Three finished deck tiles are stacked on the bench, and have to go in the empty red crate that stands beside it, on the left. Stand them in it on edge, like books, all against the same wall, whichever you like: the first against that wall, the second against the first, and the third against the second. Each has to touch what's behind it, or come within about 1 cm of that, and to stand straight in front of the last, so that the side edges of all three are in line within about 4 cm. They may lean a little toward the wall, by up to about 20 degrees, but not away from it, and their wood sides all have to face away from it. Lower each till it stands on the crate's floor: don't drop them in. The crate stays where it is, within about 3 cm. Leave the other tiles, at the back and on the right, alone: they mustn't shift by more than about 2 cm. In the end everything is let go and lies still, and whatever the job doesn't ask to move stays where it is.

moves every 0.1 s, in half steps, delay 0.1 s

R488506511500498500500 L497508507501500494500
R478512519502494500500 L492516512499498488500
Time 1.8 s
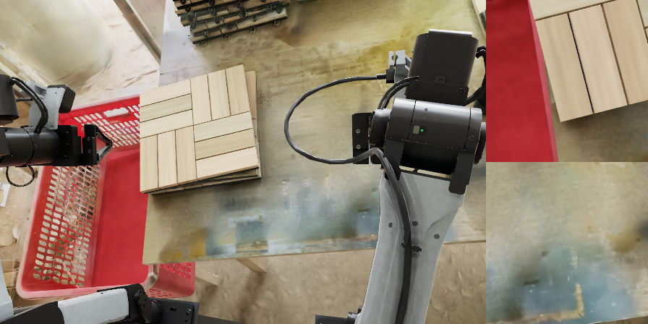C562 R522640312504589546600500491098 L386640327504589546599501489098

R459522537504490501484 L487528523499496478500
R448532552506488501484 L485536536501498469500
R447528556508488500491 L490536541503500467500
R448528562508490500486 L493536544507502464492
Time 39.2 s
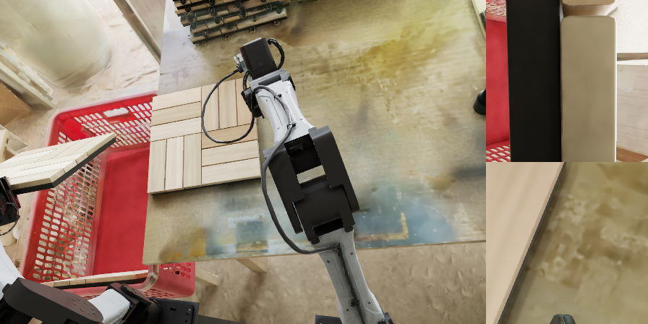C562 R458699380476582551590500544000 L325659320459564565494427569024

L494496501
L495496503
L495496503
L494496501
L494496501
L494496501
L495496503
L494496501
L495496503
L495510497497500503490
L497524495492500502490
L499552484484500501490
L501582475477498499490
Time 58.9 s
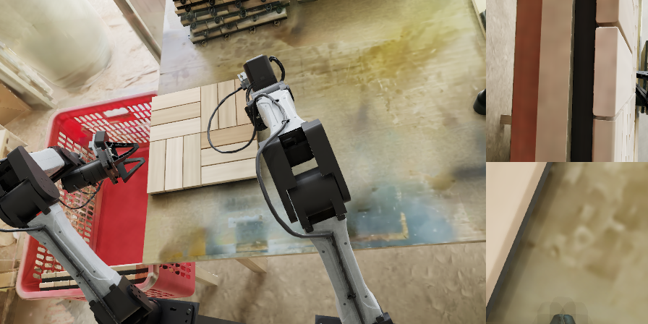C562 R456715378475587543589502546000 L370714360584528547529404506076

R504476520515502501500
R504482518513502501500
R505484515510502500500
R507484513510502500500
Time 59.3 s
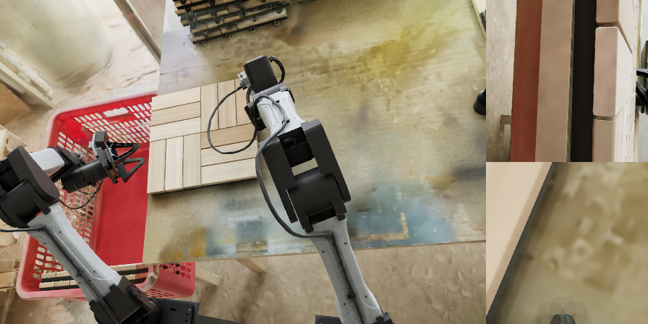C562 R456715379475585545589502546000 L370714360584528547529404506076

R507484513508502498500
R508484510508502498500
R510484510506502499500
R510484510506502499500
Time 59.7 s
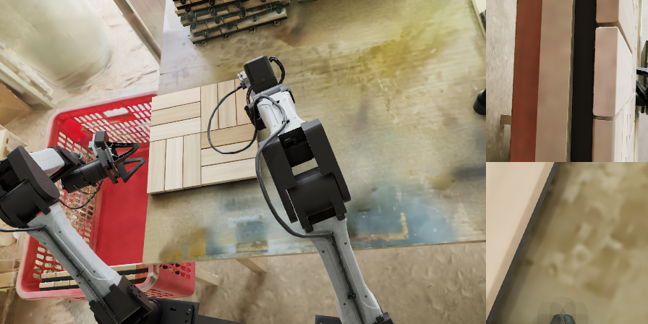C562 R456715379474585546589502546000 L370714360584528547529404506076

R506486509506502499500
R504486507506502499500
R504486507
R503486503
R503486503
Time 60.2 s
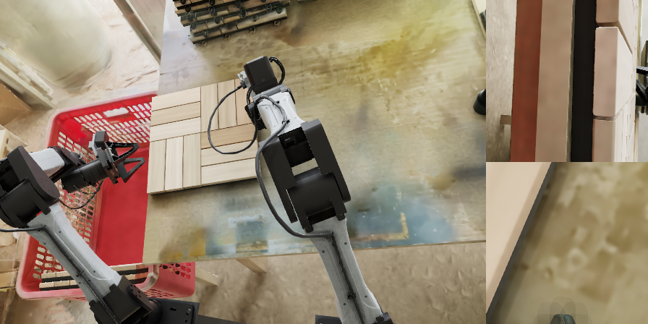C562 R456715380475584547589501545000 L370714360584528547529404506076

R502486502
R502488502
R502488502
R502488502
R502488502
R502488502
R500488502
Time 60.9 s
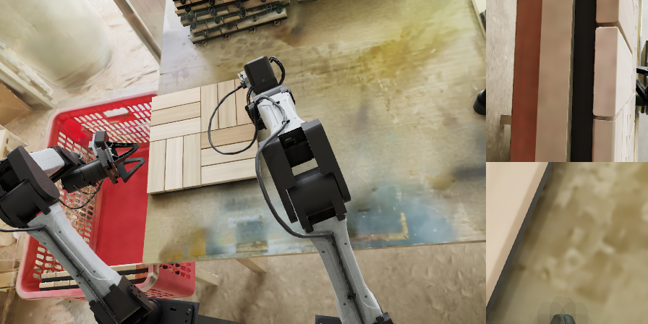C562 R457715380476584548589500545000 L370714360584528547529404506076

R500488502
R498488500
R498490500
R497490503
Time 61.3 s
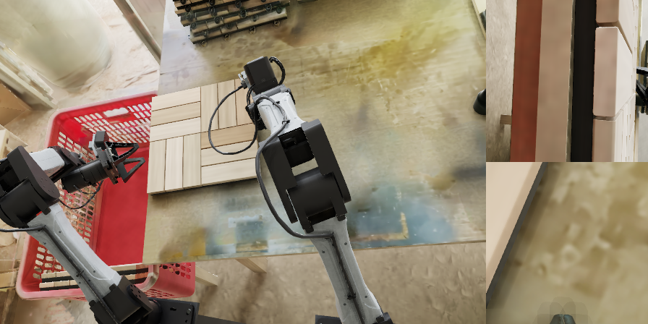C562 R457715380476585548589500545000 L370714360584528547529404506076

R495490505
R495490505
R495490507
R491490506504498501500
R485492505
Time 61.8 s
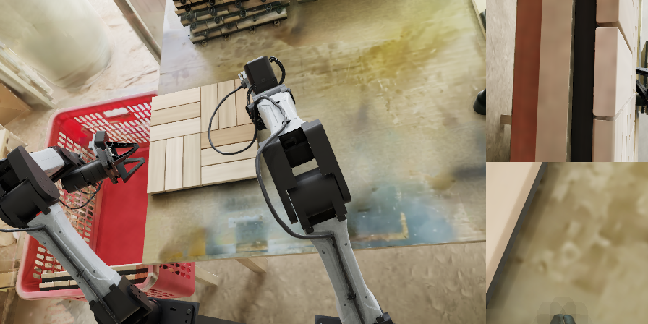C562 R457715379477585548589500545000 L370714360584528547529404506076

R468492505504494501500
R454490506507490503500
R436490506507488503500
R419490503507484503500
R410496501507484503500
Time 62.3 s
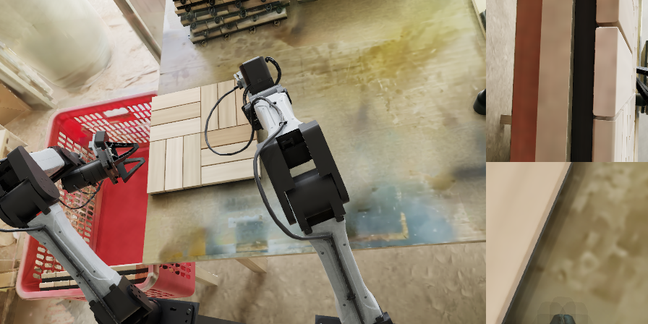C562 R453713380475584549588499547000 L370714360584528547529404506076

R415510496504484501500
R425524492500484502500
R421532486499484504500
R434540488497486503500
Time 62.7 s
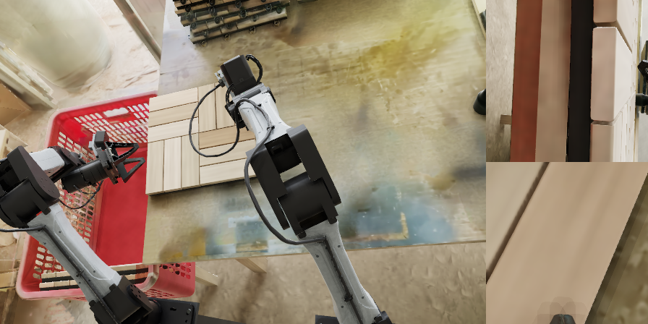C562 R444708380472581552585497552000 L370714360584528547529404506076

R450544494496490501500
R461540500496492501500
R463538498496492501500
R466540495496492501500
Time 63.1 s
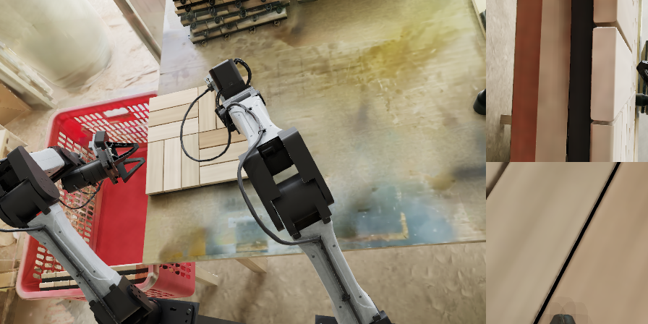C562 R438708379469580551583497555000 L370714360584528547529404506076

R463542492496492501500
R461544492496492501500
R462544494496492501500
R467542497496494501500
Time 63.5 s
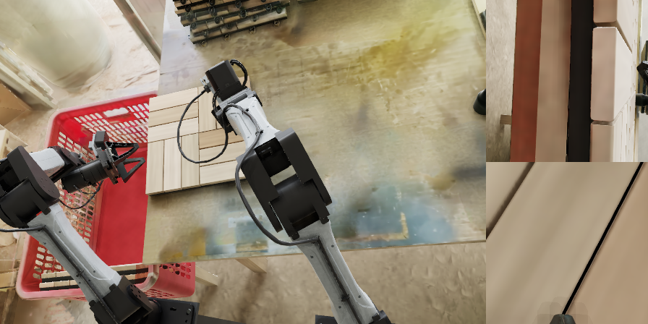C562 R435709379468580550582498557000 L370714360584528547529404506076

R473538498496496501500
R479538498
R481538498
R481538498
R479538498
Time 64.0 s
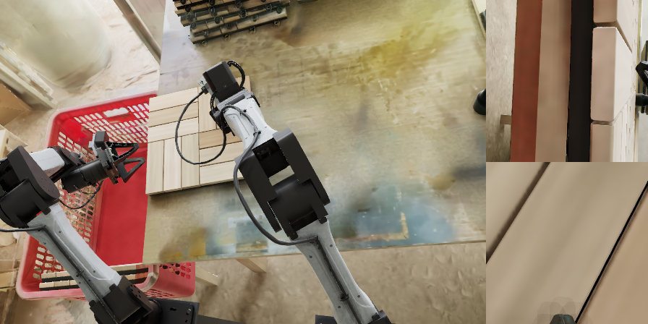C562 R434709379467580550582498557000 L370714360584528547529404506076

R483536498
R488532492
R496532489493498497500
R501532485491498498500
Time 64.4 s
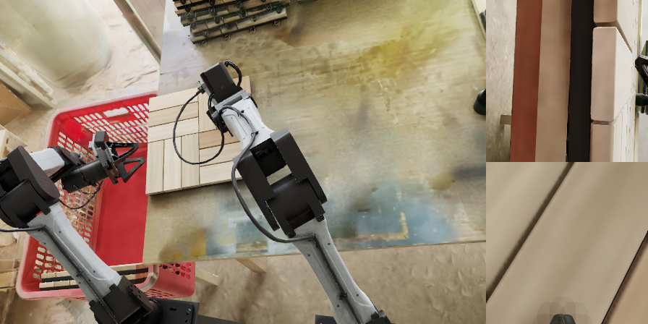C562 R432709380466578552581497558000 L370714360584528547529404506076

R503530485491498496500
R505530485491500496500
R507530484491500496500
R507530484491500496500
R507530484491500496500
R507530484491500496500
R507530484491500496500
R507520484491500496500
R507510484491500496500
R509488484491496496500
R513466485491494496500
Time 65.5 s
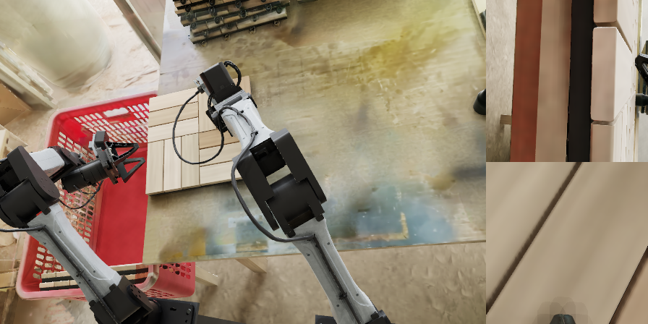C562 R431709381465578552581498558000 L370714360584528547529404506076

R526448488493486497500
R538432496498482500500
R555422507503478503500
R573412515507476505500
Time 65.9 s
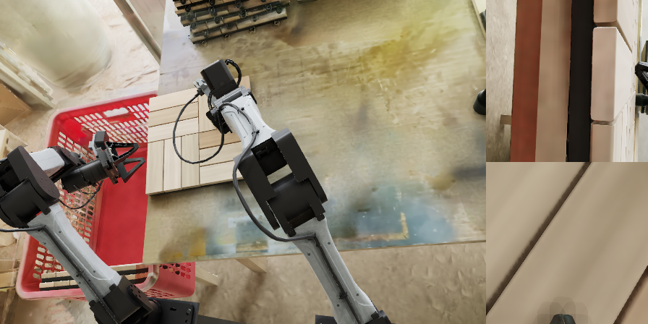C562 R432709378461582543576502565000 L370714360584528547529404506076

R585410523511476504500
R587406526515476505500
R580414528518476506500
R571422528520476508500
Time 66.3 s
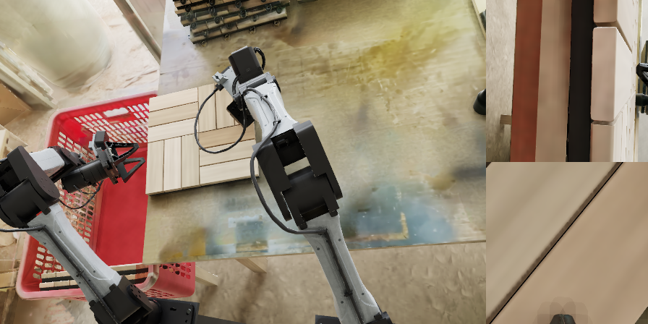C562 R445709379456582536569505572000 L370714360584528547529404506076

R555440527520480506500
R540456526520486506500
R521458522519490504500
R508474519517492504500
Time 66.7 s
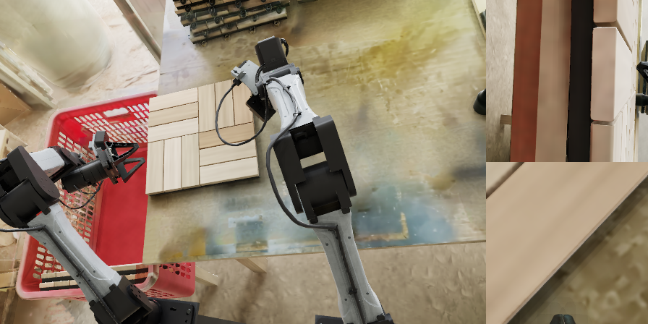C562 R453709381453581535564505576000 L370714360584528547529404506076

R502486518515496505500
R502492518513498505500
R502488520513498503500
R500480520515498503500
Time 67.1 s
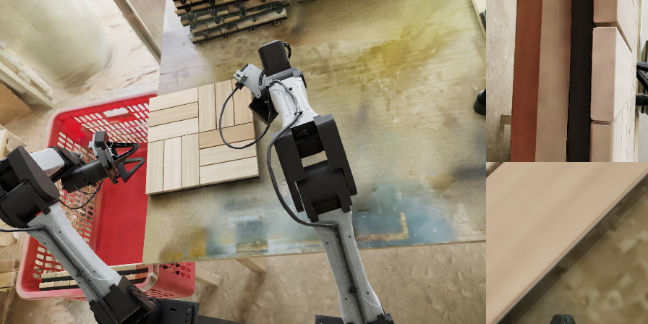C562 R453713381452581534563505578000 L370714360584528547529404506076

R498474521515500503500
R496472521515500503500
R494476520515500503500
R496474517515500503500
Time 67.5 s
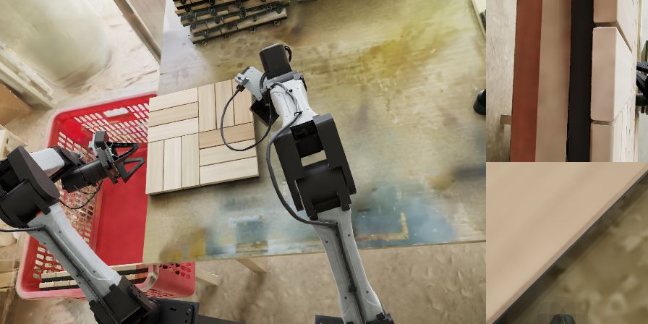C562 R452715381451580534563505578000 L370714360584528547529404506076

R496474517513500503500
R497478515511500502500
R499478513511500502500
R499478513511500502500
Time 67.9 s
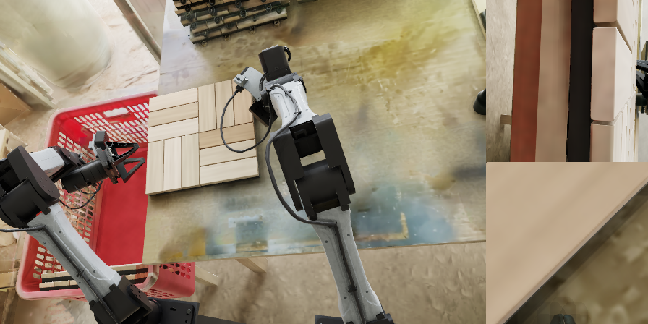C562 R452715382451579536562503578000 L370714360584528547529404506076

R500478510509500502500
R500478510508500500500
R502478510508500500500
R502478510508500500500
R502480510506502501500
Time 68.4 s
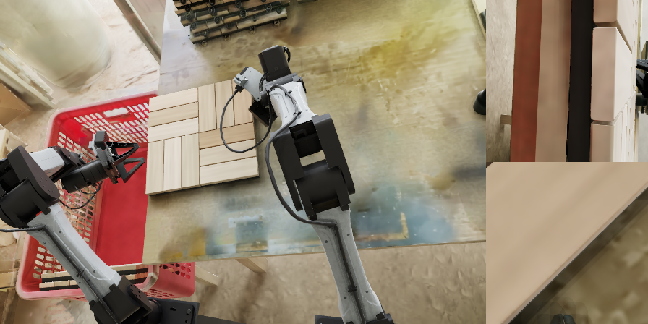C562 R451715382450579536562503578000 L370714360584528547529404506076

R502480508506502501500
R502480508
R503480505
R503480505
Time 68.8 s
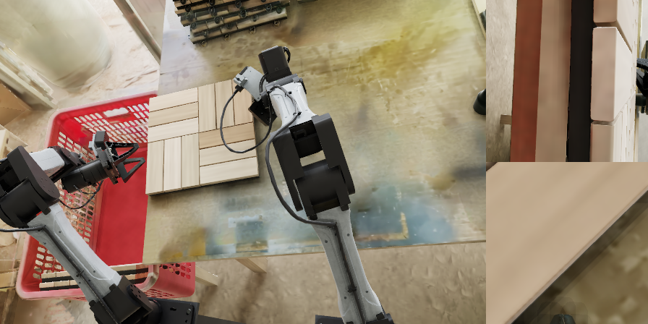C562 R451715383450578537562502578000 L370714360584528547529404506076

R503482503
R503482503
R503482503
R501482504
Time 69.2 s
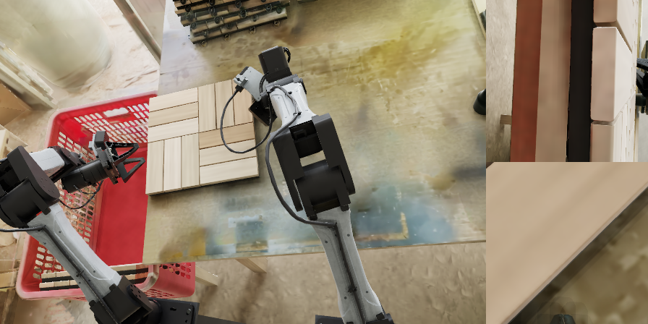C562 R451715383451578538562502578000 L370714360584528547529404506076

R499484504
R498486502
R500492500
hold
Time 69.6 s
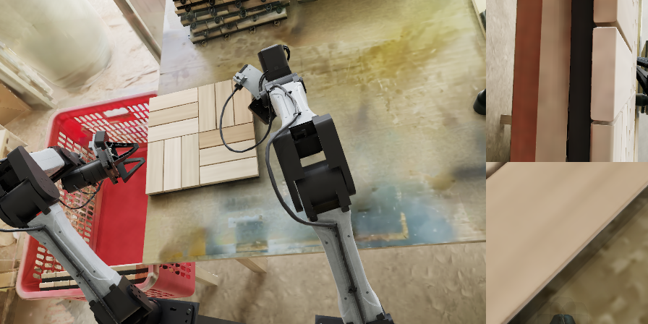C562 R452713383451578539563500578000 L370714360584528547529404506076

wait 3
R500504500
R500508500
R498514500498498500500
R498520500
R491520498496498501500
R485522495496496501500
R469522488496492501500
R455520483496490501500
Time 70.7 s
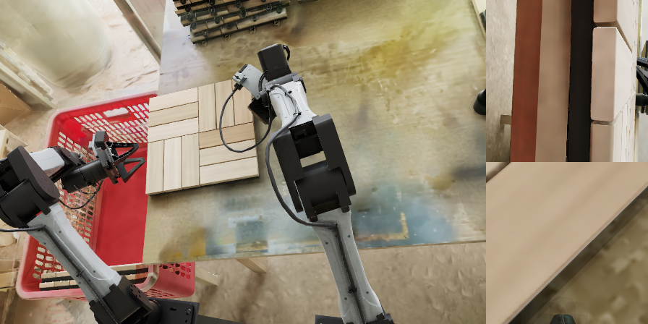C562 R451713383451578539562501578000 L370714360584528547529404506076

R440520476498486500500
R435520473498486500500
R442520476496486501500
R435520473497484503500
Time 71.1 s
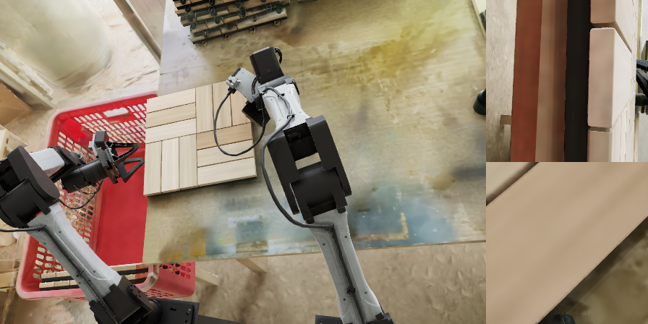C562 R446714381451579537560499580000 L370714360584528547529404506076

R434518471497484503500
R437518473497484505500
R441518474497486505500
R445516475497486505500
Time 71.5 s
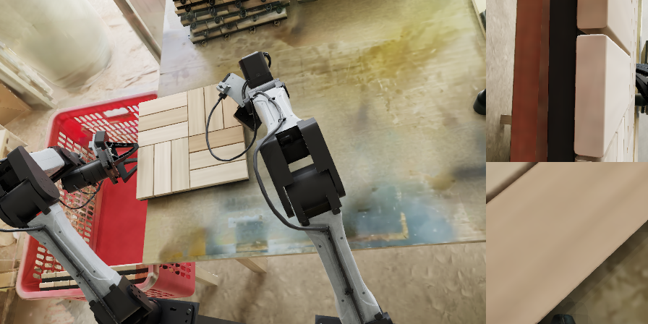C562 R442714379450579536557499582000 L370714360584528547529404506076

R450518476495486505500
R452518478495488505500
R452516478495488505500
R450516478495486505500
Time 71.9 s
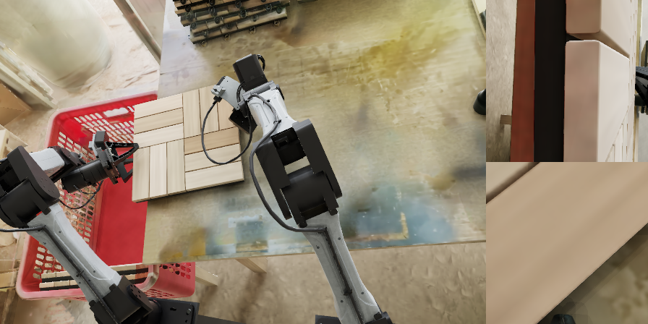C562 R439714377450579535556499583000 L370714360584528547529404506076

R452518478495488505500
R455516479497488505500
R459518482497488505500
R464518483497490505500
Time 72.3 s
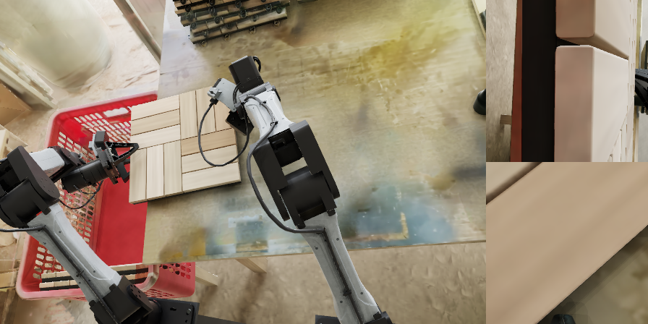C562 R437714376449579534554499584000 L370714360584528547529404506076

R466518485497490505500
R466516485497490505500
R466516487497490505500
R466516485497490505500
R468516486497490505500
R475516489497492505500
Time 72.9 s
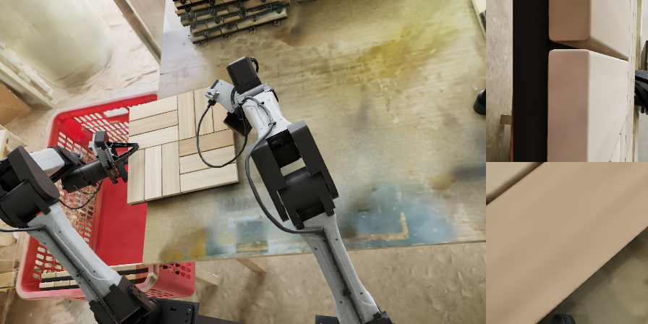C562 R434714375448579533552499585000 L370714360584528547529404506076

R487516495497496505500
R498514500
R505510505
R505504505
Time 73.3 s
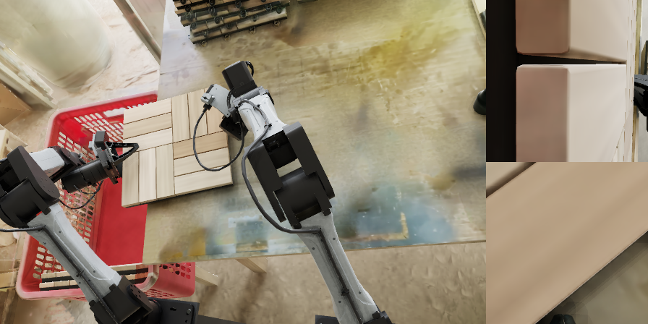C562 R432715374446578530550502587000 L370714360584528547529404506076

R508502507
R508502507
R507502505
R507502505
R507502505
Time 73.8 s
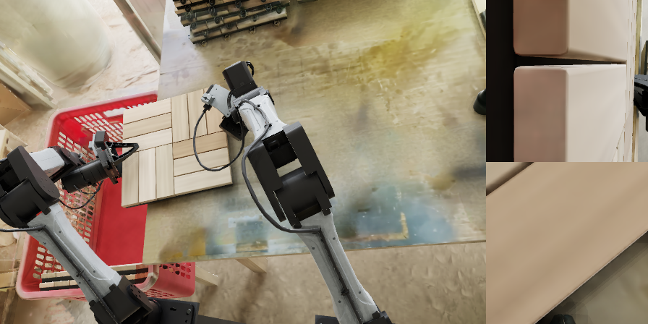C562 R431715374445578530550502587000 L370714360584528547529404506076

R507502505
R507502505
R507502505
R507502505
R507502503
R504502501
R504502501
R504502501
R504502501
R504502501
R504502501
R504502499
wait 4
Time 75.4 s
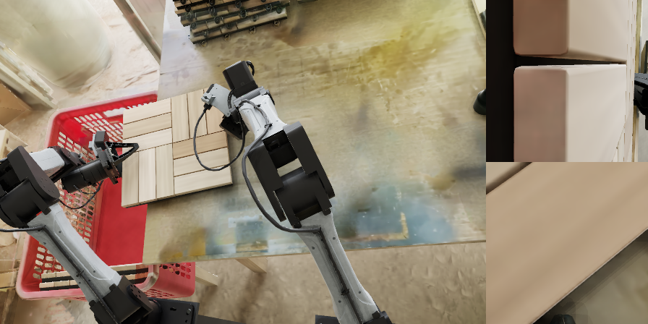C562 R431715374445578530550502587000 L370714360584528547529404506076

L500500500500500500460
L500500500500500500460
L500500500500500500460
L500498500500500500463
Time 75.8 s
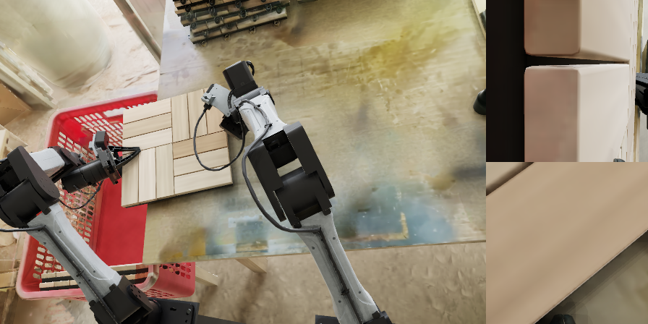C562 R431715374445578530550502587000 L370714360584528547529404506037

L500502500500500502464
R499502496 L498510498497502507467
R499502496 L498514498498504509467
R501502496 L498514498498504509468
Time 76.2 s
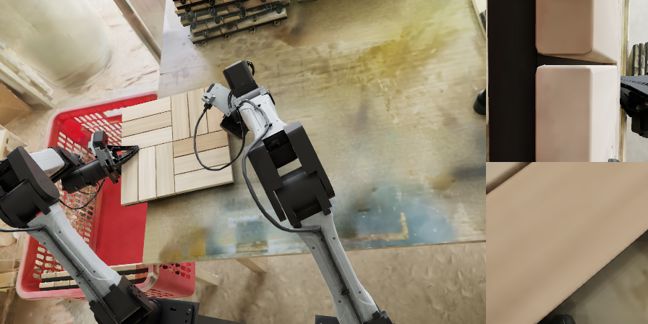C562 R432715375445578531550501586000 L370712361584524548525403505033

R514498497498502498500 L498504498500502508490
R526492498498504498500 L500496498500502508490
R552480493498508498500 L502472498500502508490
R578468489496514499500 L502450498498502509490
R582464491496514499500 L502440500498502509490
R580450491500516500500 L504418499500502508490
R572436484502514502500 L504406499499502506469
